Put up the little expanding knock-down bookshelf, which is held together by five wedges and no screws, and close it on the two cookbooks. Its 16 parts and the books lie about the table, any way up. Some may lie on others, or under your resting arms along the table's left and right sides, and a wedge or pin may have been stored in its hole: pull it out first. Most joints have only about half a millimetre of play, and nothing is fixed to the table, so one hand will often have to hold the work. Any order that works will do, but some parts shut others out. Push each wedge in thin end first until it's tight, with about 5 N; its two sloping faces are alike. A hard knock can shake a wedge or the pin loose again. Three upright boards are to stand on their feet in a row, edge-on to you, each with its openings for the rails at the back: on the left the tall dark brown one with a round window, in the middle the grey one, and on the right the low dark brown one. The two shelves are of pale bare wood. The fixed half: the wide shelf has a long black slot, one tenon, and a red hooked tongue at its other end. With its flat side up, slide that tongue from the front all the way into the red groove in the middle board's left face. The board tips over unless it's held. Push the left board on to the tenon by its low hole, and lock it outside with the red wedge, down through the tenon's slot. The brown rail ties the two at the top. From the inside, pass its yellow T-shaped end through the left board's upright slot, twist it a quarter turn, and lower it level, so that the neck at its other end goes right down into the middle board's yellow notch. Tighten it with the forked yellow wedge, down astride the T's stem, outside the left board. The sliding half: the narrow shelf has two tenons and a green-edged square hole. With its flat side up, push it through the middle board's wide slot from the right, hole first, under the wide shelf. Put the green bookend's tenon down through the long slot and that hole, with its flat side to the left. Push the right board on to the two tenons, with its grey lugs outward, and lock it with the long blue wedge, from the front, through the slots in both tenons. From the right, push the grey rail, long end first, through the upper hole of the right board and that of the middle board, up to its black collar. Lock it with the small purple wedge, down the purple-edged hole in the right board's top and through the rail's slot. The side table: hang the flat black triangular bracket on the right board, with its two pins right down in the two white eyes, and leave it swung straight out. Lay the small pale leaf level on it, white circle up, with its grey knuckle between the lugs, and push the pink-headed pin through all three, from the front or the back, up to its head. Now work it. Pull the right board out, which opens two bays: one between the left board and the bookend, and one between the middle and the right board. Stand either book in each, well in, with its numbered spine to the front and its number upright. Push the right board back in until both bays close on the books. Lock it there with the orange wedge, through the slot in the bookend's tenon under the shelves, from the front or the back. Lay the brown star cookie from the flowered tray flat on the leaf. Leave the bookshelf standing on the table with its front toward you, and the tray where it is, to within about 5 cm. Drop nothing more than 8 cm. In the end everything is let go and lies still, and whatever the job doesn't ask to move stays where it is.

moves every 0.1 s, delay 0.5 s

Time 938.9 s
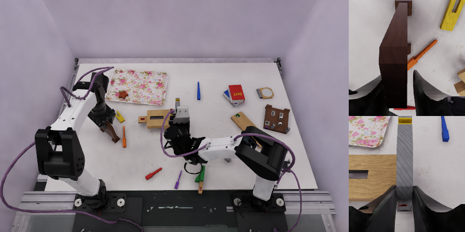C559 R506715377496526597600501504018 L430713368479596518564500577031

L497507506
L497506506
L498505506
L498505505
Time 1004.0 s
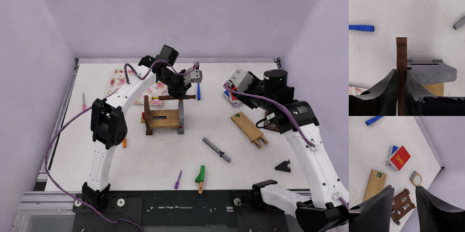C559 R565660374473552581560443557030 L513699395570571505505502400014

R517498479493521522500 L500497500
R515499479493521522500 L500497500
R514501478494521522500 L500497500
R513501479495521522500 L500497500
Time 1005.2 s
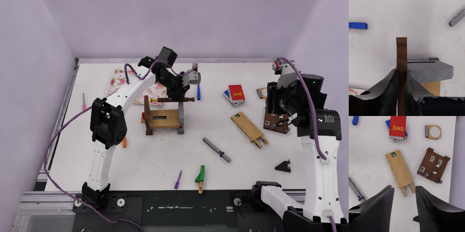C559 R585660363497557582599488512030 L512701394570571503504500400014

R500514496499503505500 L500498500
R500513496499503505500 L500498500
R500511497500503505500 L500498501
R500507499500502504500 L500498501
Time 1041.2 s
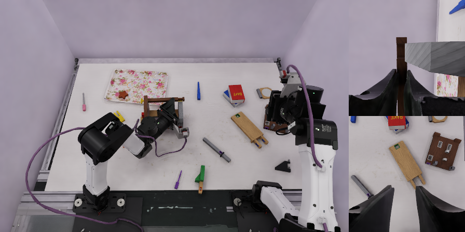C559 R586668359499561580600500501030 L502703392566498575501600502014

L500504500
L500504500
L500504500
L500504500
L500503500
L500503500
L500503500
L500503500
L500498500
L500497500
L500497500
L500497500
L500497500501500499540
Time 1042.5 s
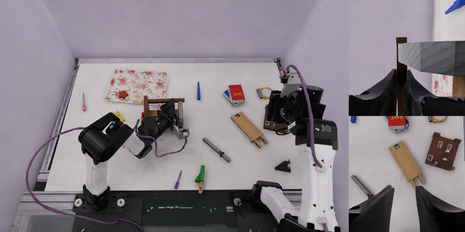C559 R586668359499561580600500501030 L502705392566500575500600500014

L500496500501500499540
L497496497502501499535
L494494493
L490494488
L488491485503501498500
L484484480505501497500
L480478476506501496500
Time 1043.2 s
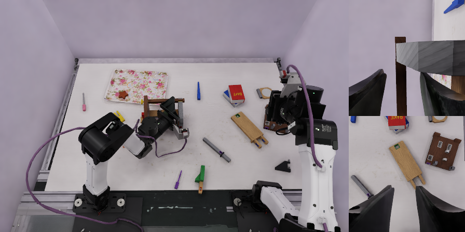C559 R586668359499561580600500501030 L502705393566501575499600499051

L487471479505502494500
L497463485505502491500
L506456491506503488500
L507460491505503489500
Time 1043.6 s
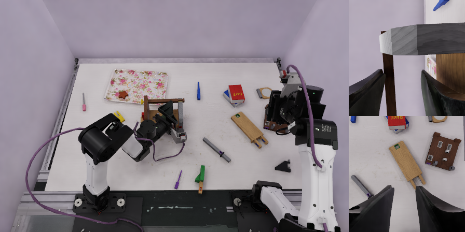C559 R586668359499561580600500501030 L498710389566506575496600495052

L508464491503504490500
L508465491503504491500
L508465492502504490500
L509466492502503490500
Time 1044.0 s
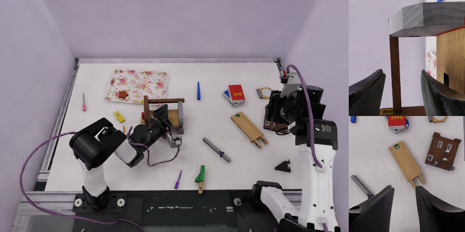C559 R586668359499561580600500501030 L495706384566504575499600496052

L511460488499504488500
L514451485498505485500
L516438479497507480500
L518431477495507477500
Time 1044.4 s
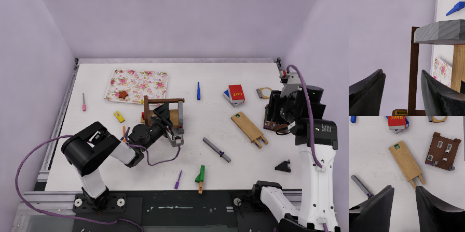C559 R586668359499561580600500501030 L497698381568497573507600498052

L518433473491508477500
L517435471489508477500
L514439470486508478500
L512444470485508479500
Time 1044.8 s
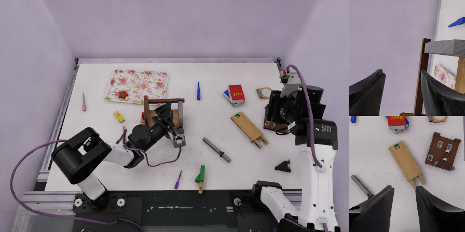C559 R586668359499561580600500501030 L500692377571494570515599494052

L509451472484508482500
L507454473483507484500
L505459476483506486500
L503462478484505487500
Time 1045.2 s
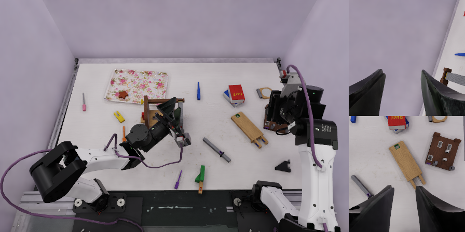C559 R586668359499561580600500501030 L507673368574482564535592485052

L501466480484504488500
L500469482483504490500
L500469482483503490500
L498468483483503490500
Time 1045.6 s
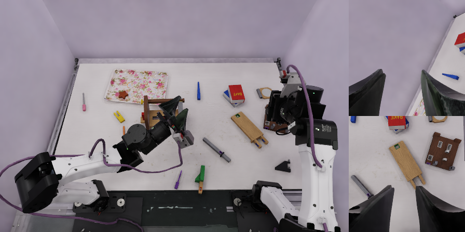C559 R586668359499561580600500501030 L511659358576478561549582469052

L497469484483502491500
L496471485482501492500
L496471487482500493500
L495473488481500494500
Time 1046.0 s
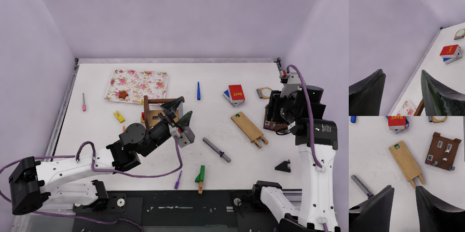C559 R586668359499561580600500501030 L513651351577480560554570454052

L495474491481499495500
L495477494481498497500
L497486496486499498500
L498495498491499500500
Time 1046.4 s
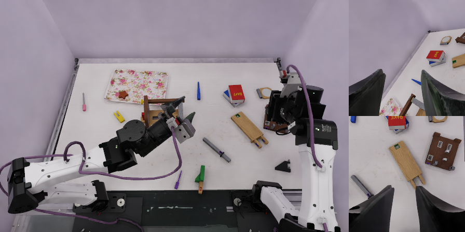C559 R586668359499561580600500501030 L514644347578484561557558442052

L498501499496500501500
L498497499
L499491498
L498488498501500497500
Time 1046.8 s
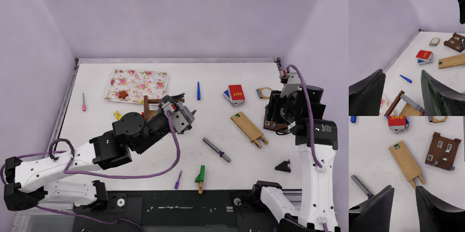C559 R586668359499561580600500501030 L513635344576491564561543434052

L498487499501500496500
L499488499501500497500
L499491499
L499494499
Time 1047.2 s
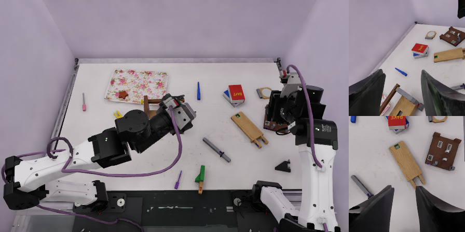C559 R586668359499561580600500501030 L513638344576498565560541431052

L499498500
hold
hold
L501496502495499500500
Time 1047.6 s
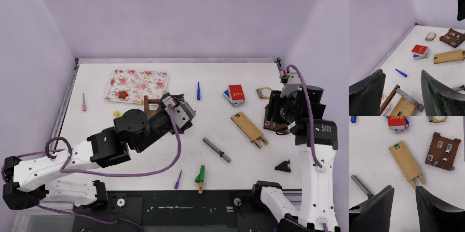C559 R586668359499561580600500501030 L513636344576496565561540431052

L501491504490497500500
L503489509486495501500
L504494514484493503500
L504507521482492506500
L503517528482490509500
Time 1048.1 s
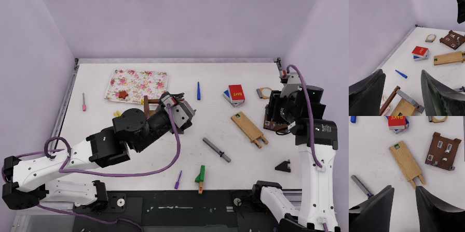C559 R586668359499561580600500501030 L513635343576495565561539431052

L501523533481489510500
L501525535481489510500
L498529539481488509500
L495532542481488508500
